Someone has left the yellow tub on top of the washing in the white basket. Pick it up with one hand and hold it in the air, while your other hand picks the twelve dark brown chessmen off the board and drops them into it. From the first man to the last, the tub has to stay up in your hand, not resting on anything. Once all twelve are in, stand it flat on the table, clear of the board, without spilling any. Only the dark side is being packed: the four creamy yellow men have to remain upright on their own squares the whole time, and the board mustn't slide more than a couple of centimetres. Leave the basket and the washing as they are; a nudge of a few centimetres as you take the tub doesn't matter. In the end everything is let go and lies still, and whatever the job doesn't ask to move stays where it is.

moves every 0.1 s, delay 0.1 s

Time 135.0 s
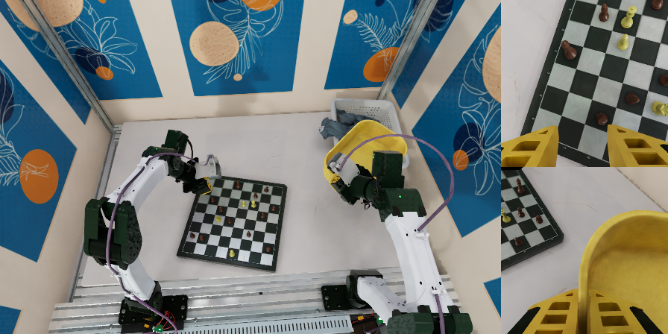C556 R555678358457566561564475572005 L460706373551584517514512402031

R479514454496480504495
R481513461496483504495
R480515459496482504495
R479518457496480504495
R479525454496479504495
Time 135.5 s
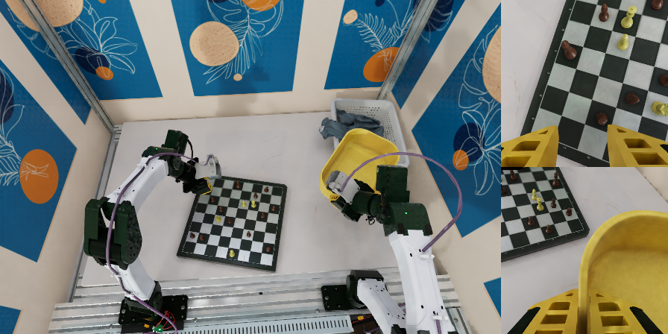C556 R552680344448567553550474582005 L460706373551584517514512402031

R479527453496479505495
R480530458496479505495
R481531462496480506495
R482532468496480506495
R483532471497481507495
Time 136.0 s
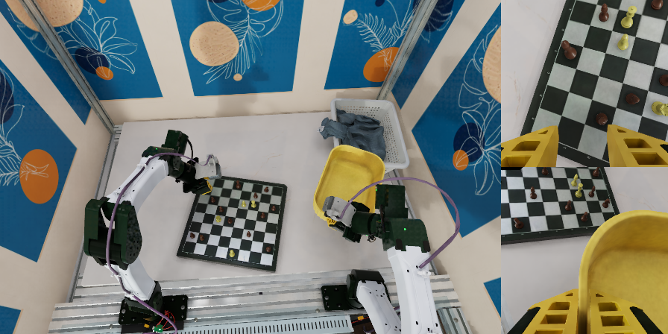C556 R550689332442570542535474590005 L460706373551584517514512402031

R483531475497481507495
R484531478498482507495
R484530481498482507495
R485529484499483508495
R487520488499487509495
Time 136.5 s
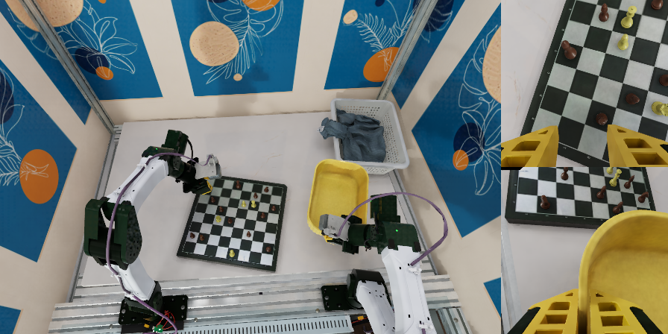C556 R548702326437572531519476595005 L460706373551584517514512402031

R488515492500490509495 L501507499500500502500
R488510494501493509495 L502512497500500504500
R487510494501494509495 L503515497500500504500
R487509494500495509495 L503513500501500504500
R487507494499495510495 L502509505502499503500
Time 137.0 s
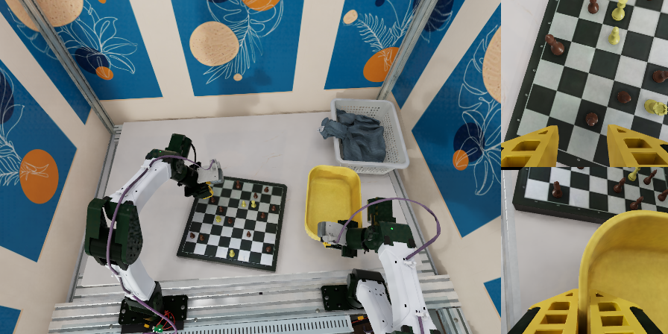C556 R548709325436572526511476596005 L461710370548587513511509401031

R487506494499496510495 L502508506503499503500
R487506494498496510495 L502509506502498502500
R487507493498496510495 L502511505502498502500
R487506493498496510495 L502510505502498502500
R487504493498496510495 L502507506502498502500
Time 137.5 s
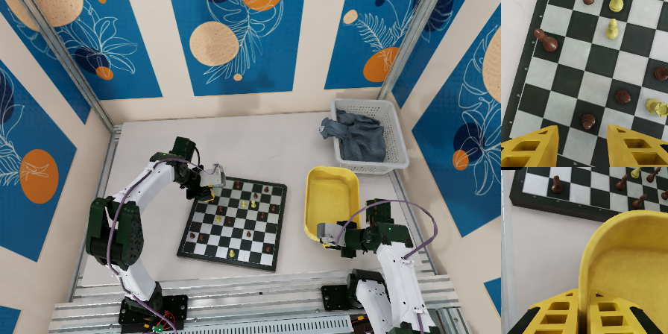C556 R548711325436572526510475596005 L461713369546588514510510401031

R487502493498496510495 L502504507
R487501492498497510495 L501503508
R487501492498497510495 L501502507
R487501491497497510495 L501502507
R489499493498497509495 L501502507
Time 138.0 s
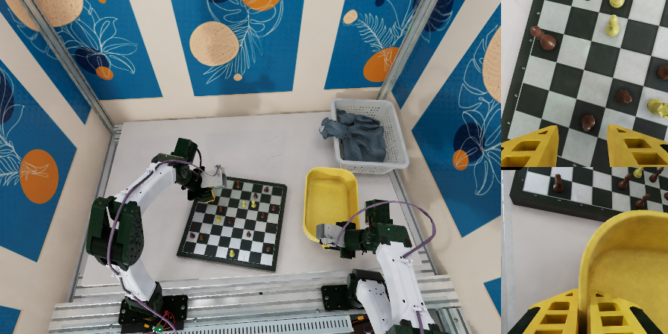C556 R548712325435571525510475596005 L462714369544589514510511401031

R491496496499498507495 L501502506
R493497497499498506495 L501502504
R495498497499499504495 L501500503
R498499498 L501499502
R499500498
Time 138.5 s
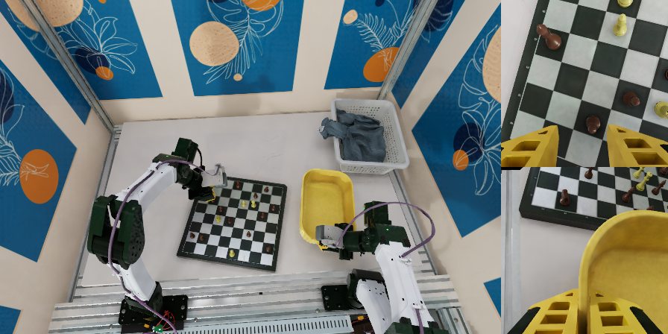C556 R545712324429567523509477597005 L462715370544588516512512401031

hold
hold
hold
L498513498495500501500
L497528496491500502500
L497537496488500503500
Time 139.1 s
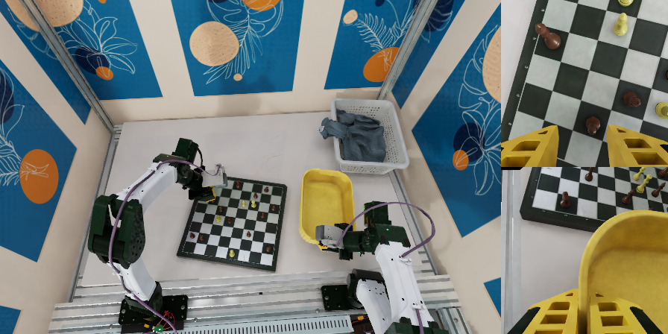C556 R545711324429566523509477597005 L462717370543589514512510401031

L497536496488500503500
L498520498493500501490
L499505501498500500490
L499495503501500499494
L499494503
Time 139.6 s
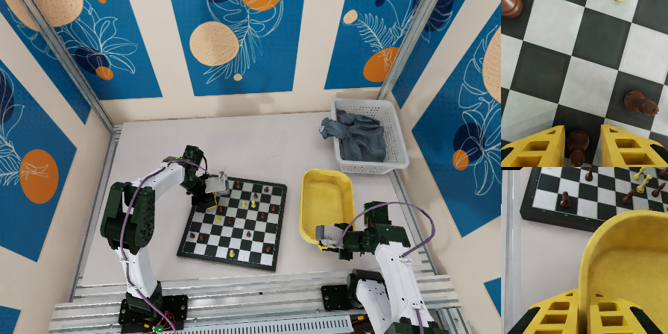C556 R545711324429566523509477597005 L461729368540591502512497401021

L499494503
L500494503
L500494503
L501494503
L501495502
L501496501
L501497500
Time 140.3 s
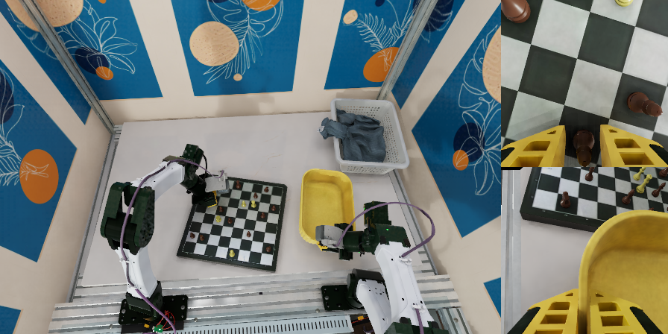C556 R545711324429566523509477597005 L462728369541591503512499401021

L501497500500501499479
L501497500500501499479
L500498499500501499488
L500499498500501500488
L500500497499500500488
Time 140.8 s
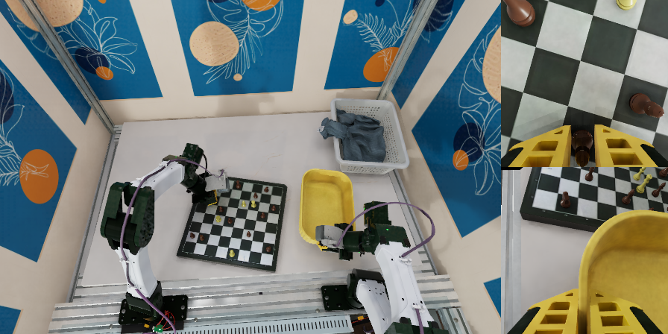C556 R545711324429566523509477597005 L462727370541591504511499401013

L500483498504500498490
L500466498509500497490
L501450498510500496490
L502441497509499495490
L511444493504499495490
L520445493501498495490
L533453491499497495490
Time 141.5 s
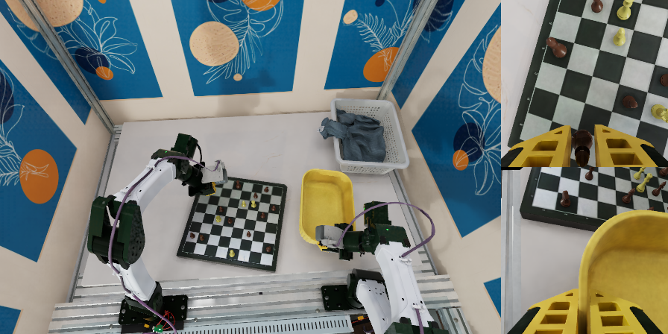C556 R545712324429567523509477597005 L463709372546587516512512401013

L544460487498497494490
L547473485497496494490
L545482487497494495490
L533489493498493496490
L533491497499493496490
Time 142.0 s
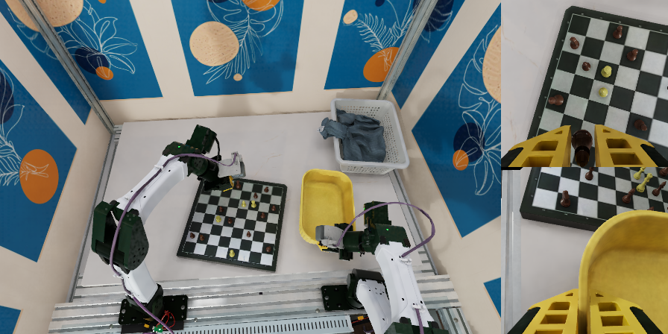C556 R545712324429567522509477597005 L480697368551585515511511401013

L537491502501493496490
L536492506503493496490
L542494507503493496490
L543500509502492496490
L542503510502492497490
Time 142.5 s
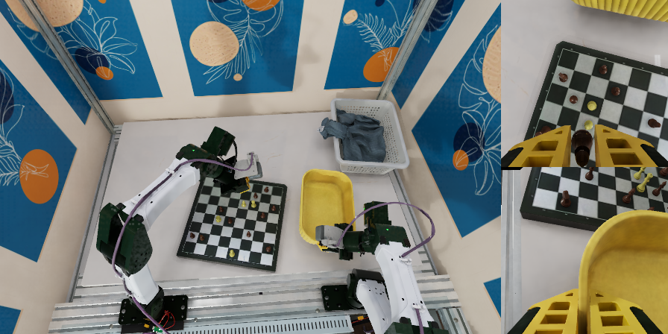C556 R545712323429567522509477597005 L494692364556582515513509401013

L545503510503492496490
L546501510503492496490
L550499511504492495490
L538500512503493496490
L538501512503492496490
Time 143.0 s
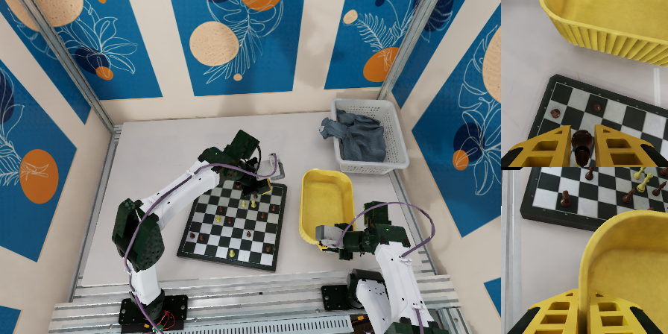C556 R545712323429567522509477597005 L510692362559579516514509401013

L540501511503492496490
L545501511504492496490
L551501507504493495490
L551501508503493495490
L540501511503492495490
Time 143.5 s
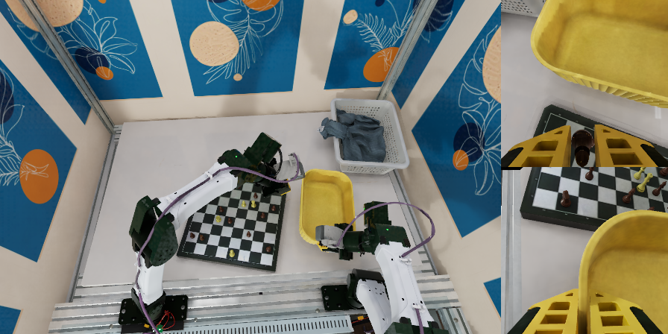C556 R545712323429567522509477597005 L525691361561577518516509402013

L540504511503492495490
L542508509503492495490
L542509510504492495490
L544516508503493496490
L540520509503493498490
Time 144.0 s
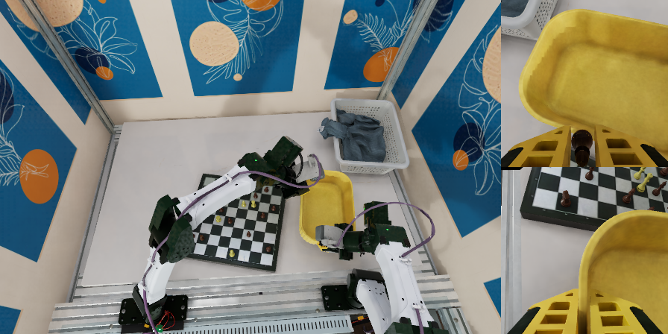C556 R545712323429567522509477597005 L539691361564574519519509402013

L537519511503493498490
L531521510503494498490
L525520509503494498490
L522518510503494497490
L521516510504494497490
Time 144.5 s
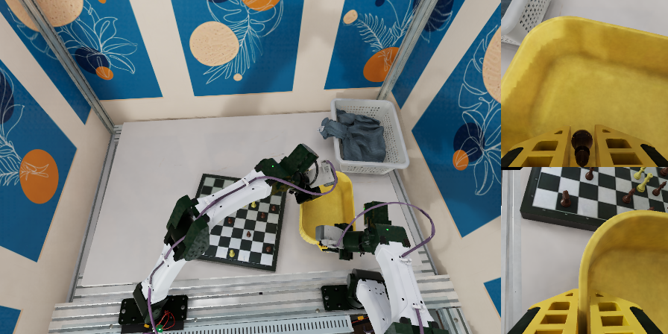C556 R545712323429567522509477597005 L548698360563575520520509402013

L521514510504495497490
L520512510504495497490
L519512510504495497490
L518512510504495497490
L518513509503495497490
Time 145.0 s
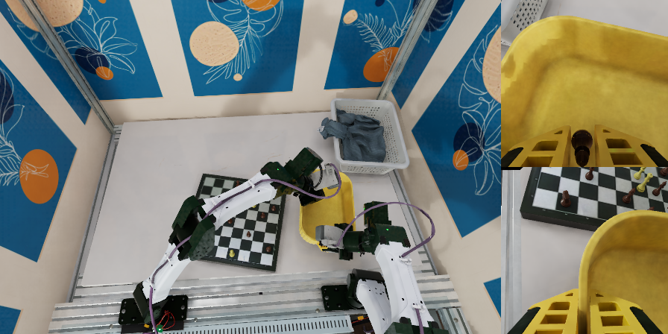C556 R545712323429567522509477597005 L551701361563575520520509403013

L516511509503495497490
L514510509503495497490
L513507509503495497490
L512507509504495497490
L512507509503495497490
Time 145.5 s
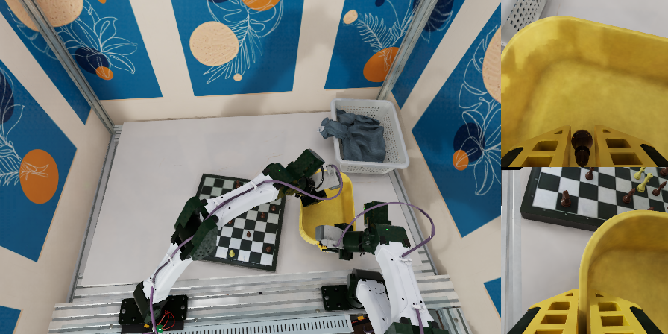C556 R545712323429567522509477597005 L552702361563575520520509403013

L512508509503495498490
L510508507503496498490
L507505506502497499490
L503499504
L501497503
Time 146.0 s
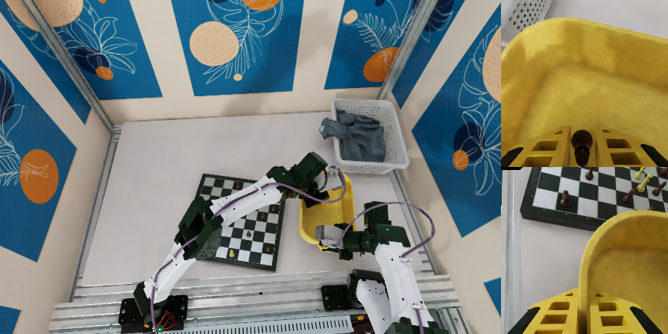C556 R545712323429567522509477597005 L555705362563574525524511404013

L500497502
L500498501
hold
hold
hold
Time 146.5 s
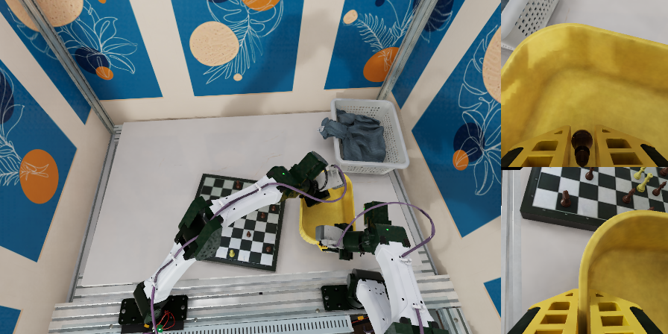C556 R545712323429567522509477597005 L555704363564573526525512404013

L499501499
L499502499
L491494500499499500518
L484487500498497501518
L470478500496490502515
L456470498493484503500
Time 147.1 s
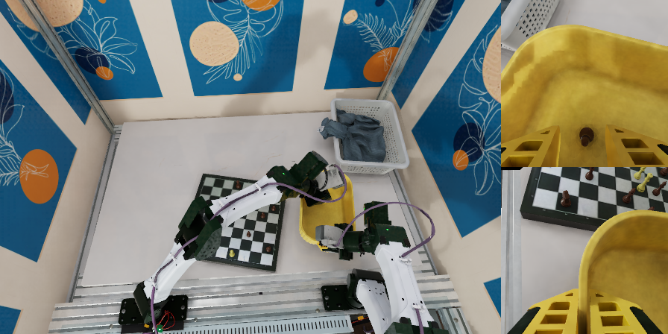C556 R545712323429567522509477597005 L555704363564573526526511404029

L444465499492479504500
L440461502493477502500
L448467504494480502500
L446481502493481503500
L444492501492480504500
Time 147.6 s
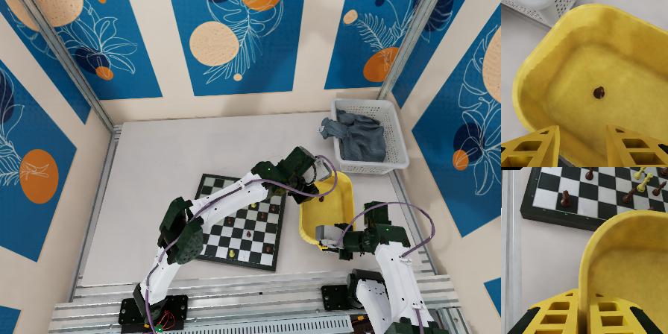C556 R545712323429567522509477597005 L541696363556576532545505411029

L451498498493484505500
L450493499494482504500
L448489500494481503500
L448489498494482503500
L444488499494481503500
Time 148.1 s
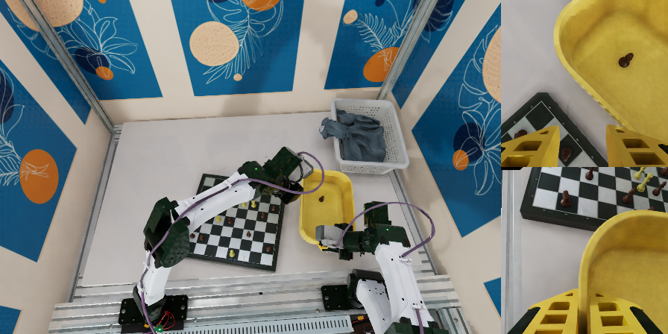C556 R545712323429567522509477597005 L527698363546582535562500421029

L442490499494480503500
L445494496493481504500
L443495496493481505500
L441496496492480505500
L444497494493481505500
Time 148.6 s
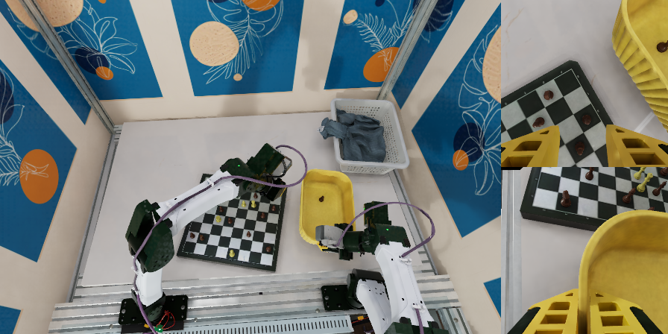C556 R545712323429567522509477597005 L512696364536585538577496437029

L442499494493480505500
L441502493492480505500
L445503492493482505500
L444508492492481505500
L445512491492480505500
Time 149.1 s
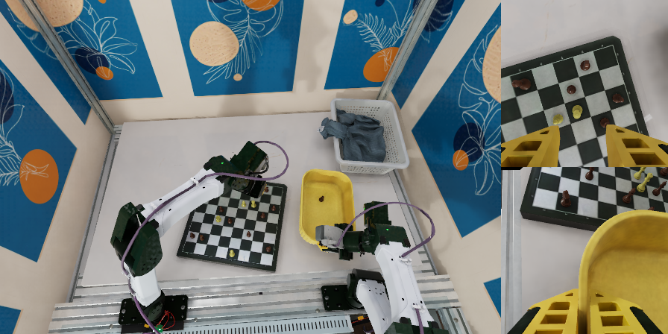C556 R545712323429567522509477597005 L496698365525589538590494456029

L449513490493482505500
L450517490493483505500
L453518490494484505500
L461514490496488504500
L466512493498492502500
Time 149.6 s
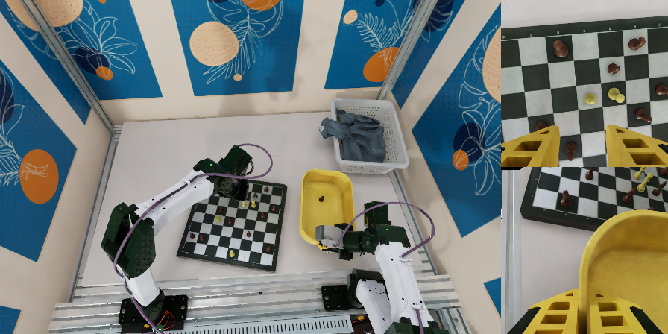C556 R545712323429567522509477597005 L481708364512594532597495477029

L472509494501495501500
L474507496502497500500
L478505496503498500500
L482503497
L484502496
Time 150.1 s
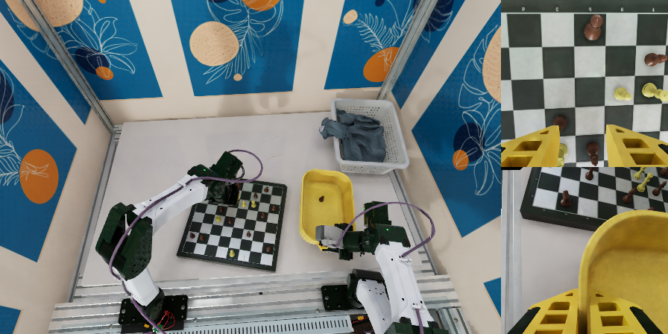C556 R545712323429567522509477597005 L474715363510594531598496482029

L484500496
L484500496
L484499495
L485500494
L486499494
